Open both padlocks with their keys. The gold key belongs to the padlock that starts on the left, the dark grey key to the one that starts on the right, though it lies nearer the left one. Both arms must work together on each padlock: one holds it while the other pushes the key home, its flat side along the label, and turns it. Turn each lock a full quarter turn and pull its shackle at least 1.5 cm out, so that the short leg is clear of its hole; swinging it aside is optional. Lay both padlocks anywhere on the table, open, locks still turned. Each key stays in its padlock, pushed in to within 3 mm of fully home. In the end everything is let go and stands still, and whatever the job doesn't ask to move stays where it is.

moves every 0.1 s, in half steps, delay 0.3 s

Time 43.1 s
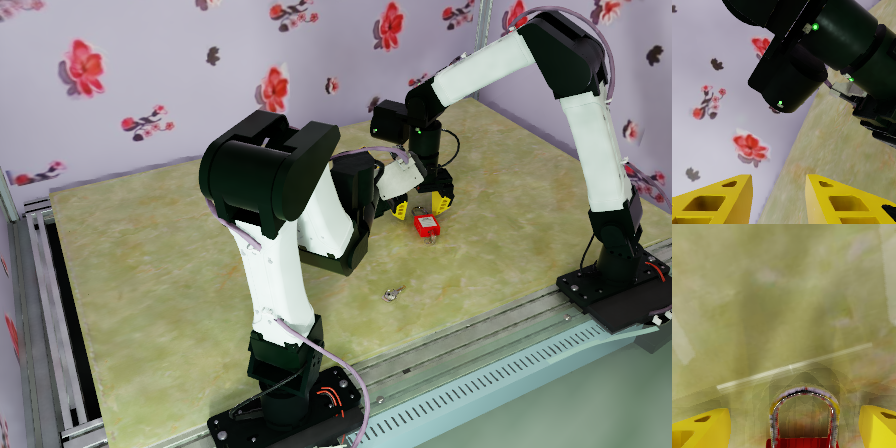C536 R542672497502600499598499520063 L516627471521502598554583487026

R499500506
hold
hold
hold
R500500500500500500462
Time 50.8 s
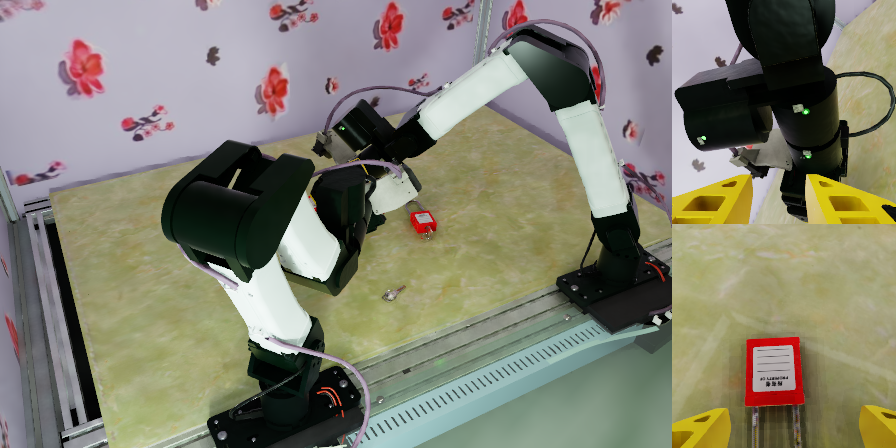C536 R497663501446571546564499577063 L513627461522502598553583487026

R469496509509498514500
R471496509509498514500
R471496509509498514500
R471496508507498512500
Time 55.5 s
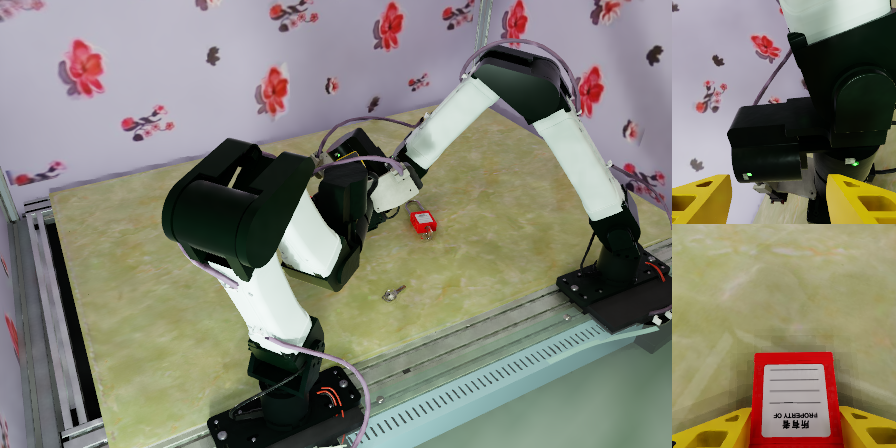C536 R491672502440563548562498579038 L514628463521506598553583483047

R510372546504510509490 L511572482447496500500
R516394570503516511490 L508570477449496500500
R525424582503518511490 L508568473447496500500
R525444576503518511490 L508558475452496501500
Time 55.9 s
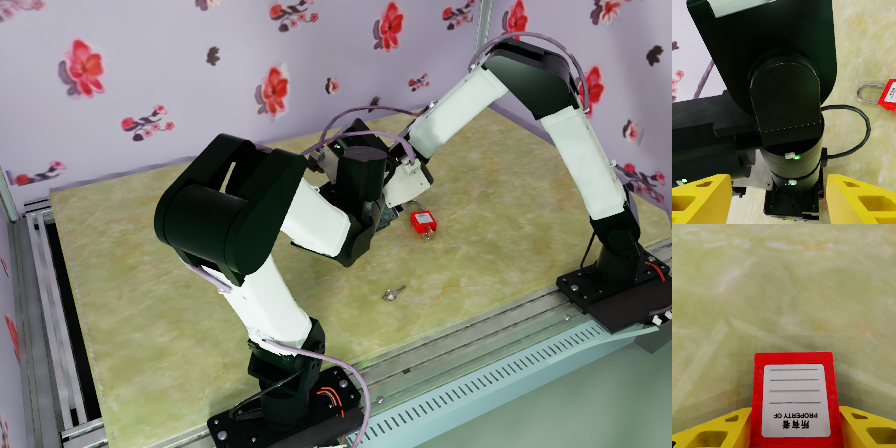C536 R494666503444568548563496578038 L518634464522527594553578466047

R524448572503516511490 L509560471449494500500
R521452565505514512490 L510574465440494502500
R510452546505510512490 L510580459433492504500
R501450531505506512490 L507582452429492504500
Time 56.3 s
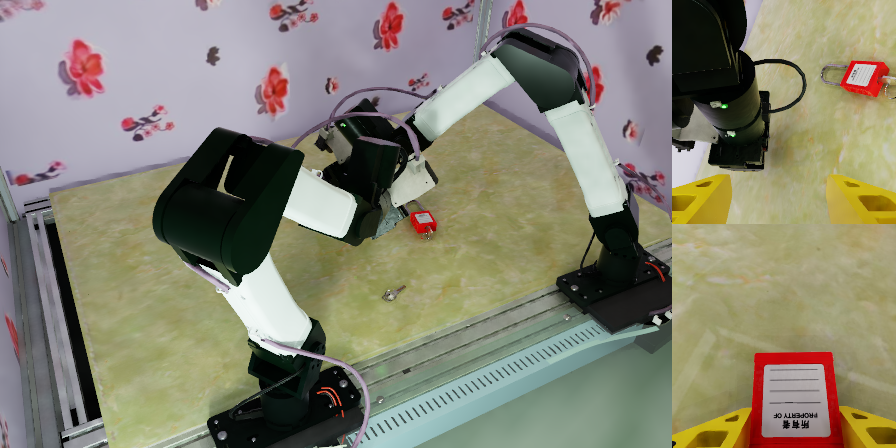C536 R499664514449568553569496572038 L520638463521543588554570453047

R494450517505504512490 L505582444429490504500
R491450512505502512490 L503582435427490505500
R490450514505502512490 L503578429425490505500
R491450512505502512490 L500574424425490505500
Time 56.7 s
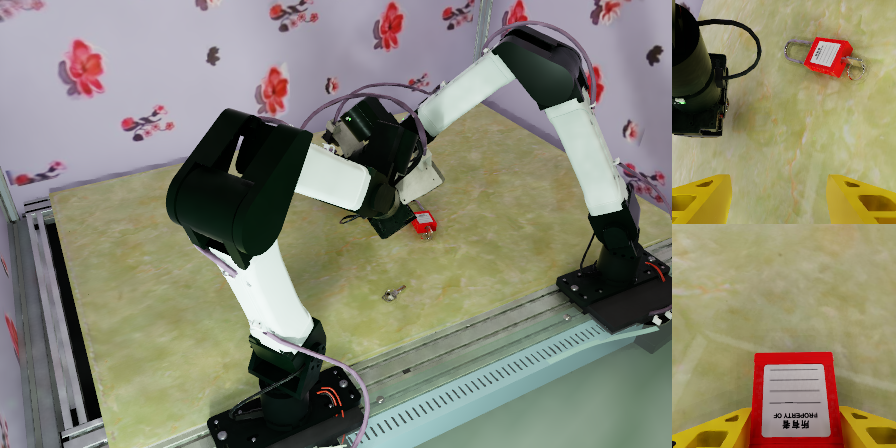C536 R501664519451568555572496569038 L522644462516564575556557440047

R489452512505502512490 L497570419424488507500
R491454512506502510490 L494566414424486507500
R491456512504502509490 L491562409424486508500
R491464510504502509490 L489556407428486509500
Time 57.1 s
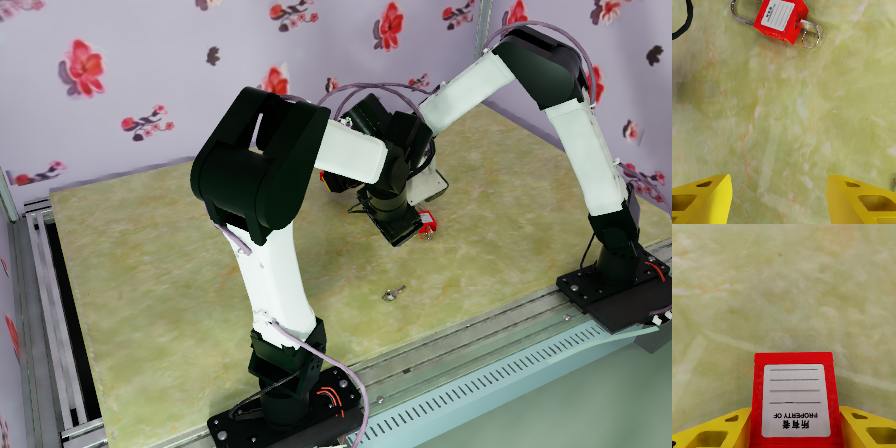C536 R501664519450567555572496569038 L524651458512582556558540429047

R494476507503502505490 L488546415440488508500
R498494501 L485540418445488507500
R498504500 L486534423449490508500
R498506500 L489530427453490509500
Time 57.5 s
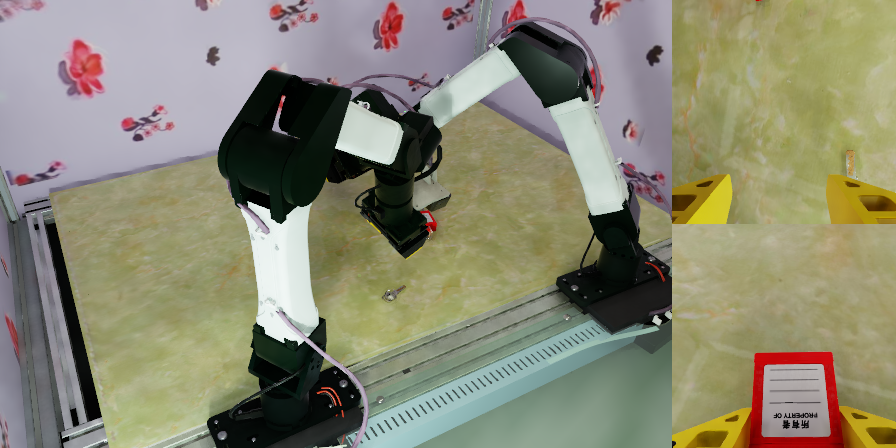C536 R500658520448564557573498569038 L525657452507594534561523424047

R500508498 L486528431454490510500
R499506498 L485522435461492507500
R500508498 L485520435461492507500
R500508498 L485520435461492509500
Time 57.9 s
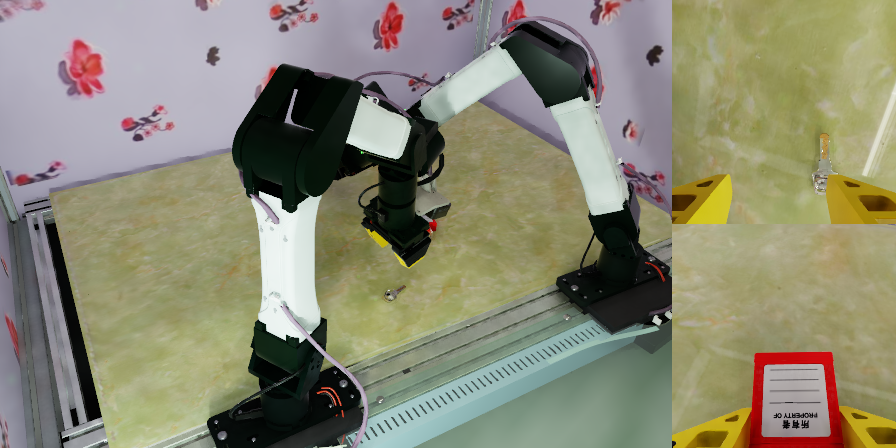C536 R500657520448563557573498568038 L525660448505598521564514424047

R500508498 L485522435459492509500
R500508498 L484518439463492510500
R500508498 L483514440467494509500
R500508498 L484508447471494508500
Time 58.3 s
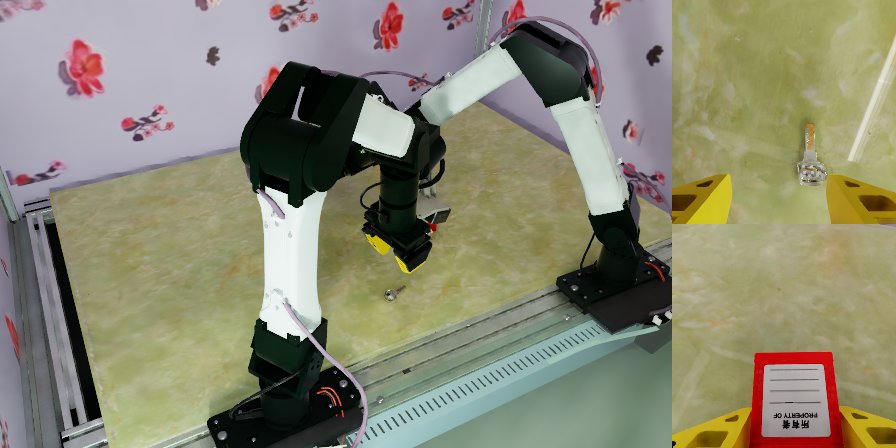C536 R500657521448563557573498568038 L525662446503599513565508425047

R500508498 L484508449474494506500
R500508498 L483508451476496507500
R500508498 L483508451476496507500
R500506498 L484508455478496507500
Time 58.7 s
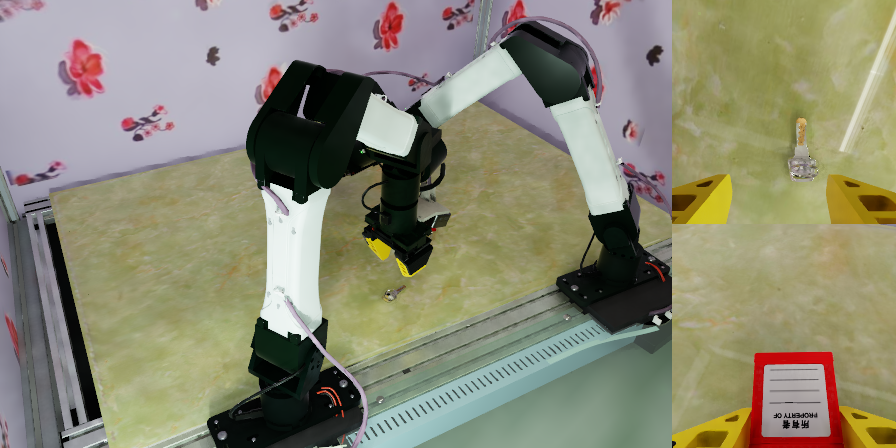C536 R500657521448563557573498568038 L525662445502599510566506425047

R500508498 L485506461482498506500
R500506498 L487504470486498505500
R500506498 L490502481491500504500
R500506498 L493502488
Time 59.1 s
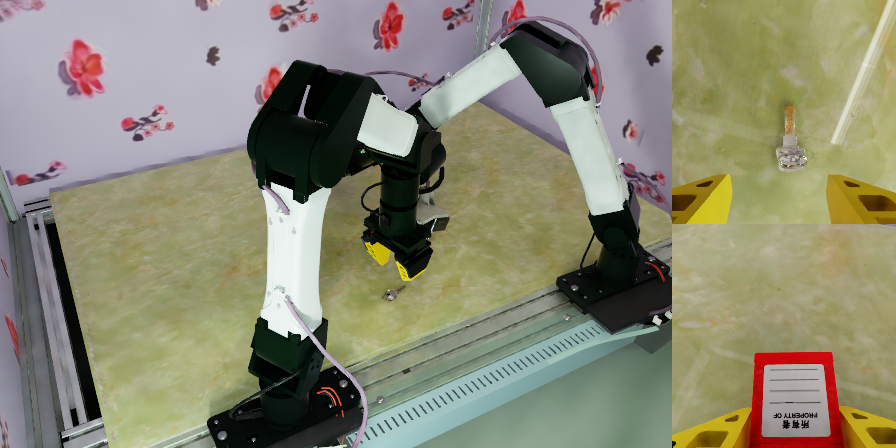C536 R500657521448563557573498568038 L525663441501600503567501426047

R500506498 L495502495
R500506498
R500506500
R502506500
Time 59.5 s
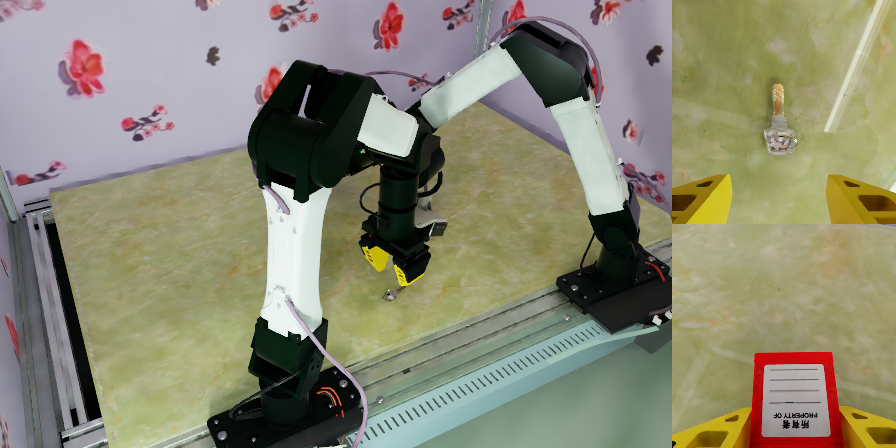C536 R500657521448563557573498568038 L523663439500600499568499426047

R502506500 L500512500502498500500
R500506498 L502522500
R500506498 L501532502502496500500
R500504500 L505538505
R502502500 L510536511505496497500
L511532513507496498500
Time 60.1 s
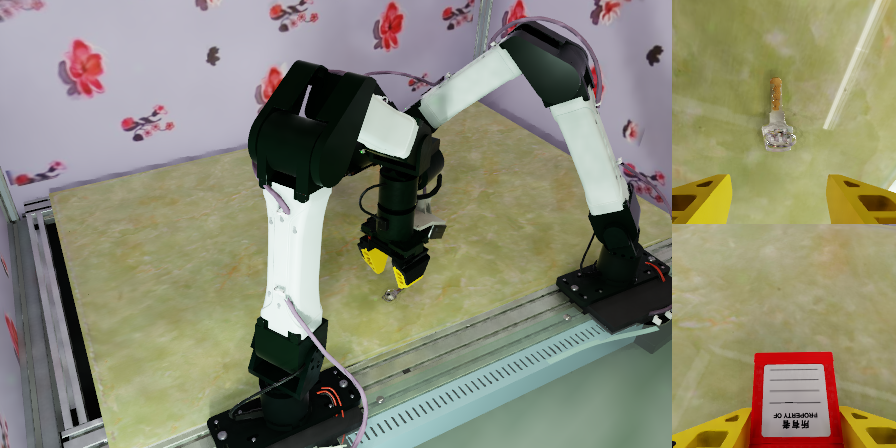C536 R500657521448564557573498568038 L523665438499600497568499427047

L511524515509498496500
L511522513509498496500
L509522513507500496500
L509524513507500498500
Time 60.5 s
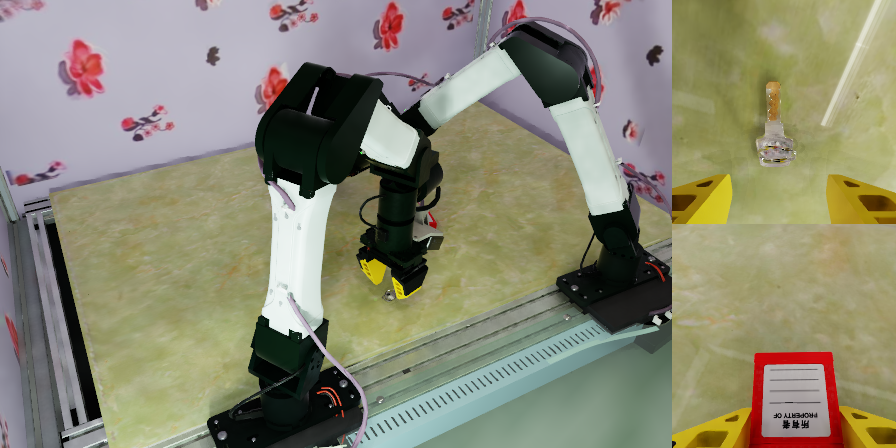C536 R500658521448564557573498568038 L523670437498600496569498428047

L507526512507500498500
L508524510507500498500
L508516510507500498500
L507510512507500496500
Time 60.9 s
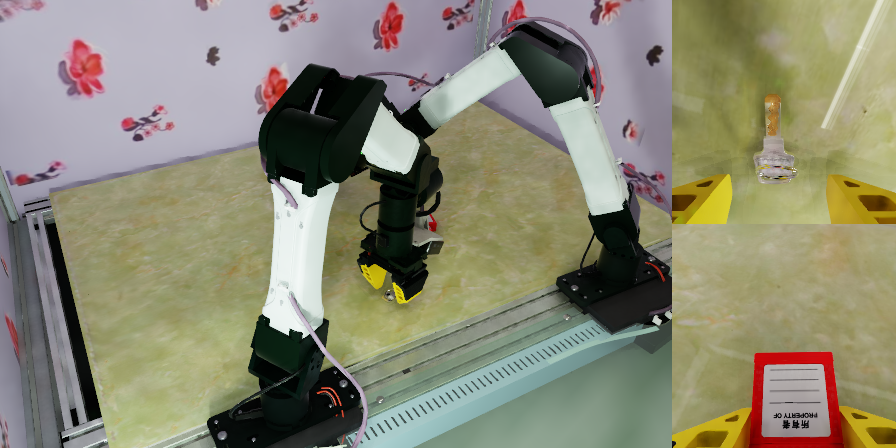C536 R500658521448564557573498568038 L523672438498600496570498428047

L507506512507500496500
L506506510507500498500
L506506510507500498500
L506506508507500498500
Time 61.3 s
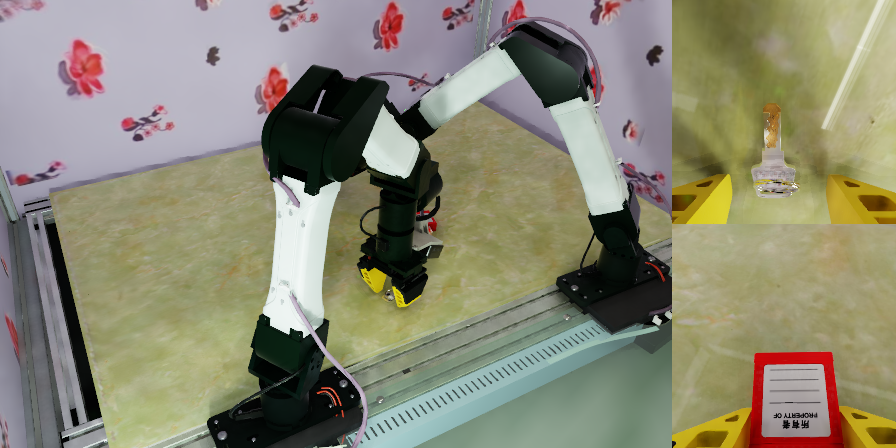C536 R500658520448564557573498568038 L523674438498600496570499428047

L504504507
L503504505
L503504505
L503504505
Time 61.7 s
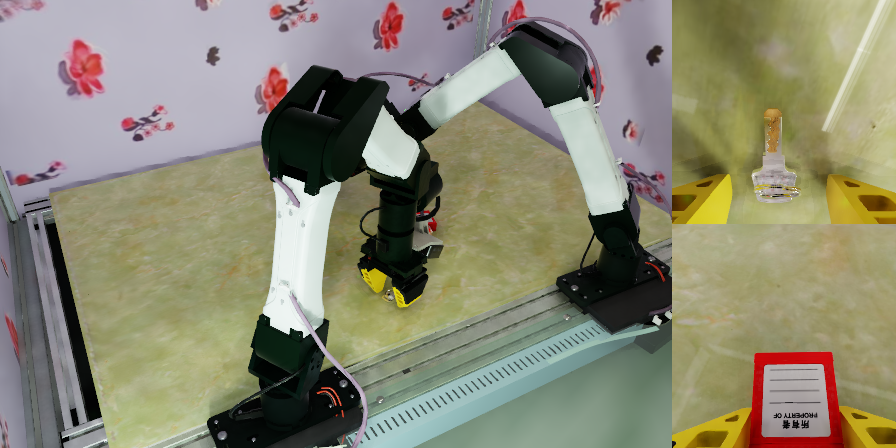C536 R500658520448564557573498568038 L523674438499600497570499428047

L503504505
L503504505
L503504505
L503504505
L503504505
L503504505
L503504505
L504496509
L505488514
L505494514
L505500514
L505504514
L505504514
L505502514
L505502514
L505502514
L505502514
L505502514
L505502514
L505502514
L505502514
L505502514
L505502514
L505502514
L505502514
L502502507
L501502502
L500502500
L500502500502500499460
L500502500502500499460
L499494496500500498475
L498496491498500500480
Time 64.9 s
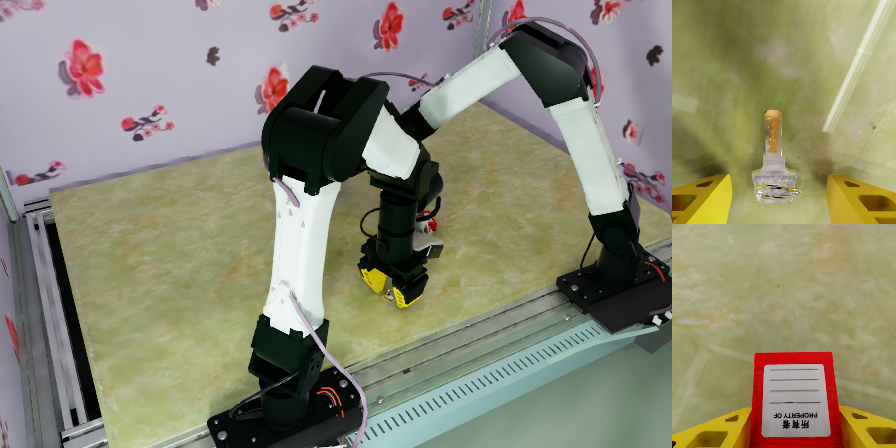C536 R500658520448564557573498568038 L524674439499600498570499428026

L498496491498500500480
L498496491498500500480
L498496493
L498496493
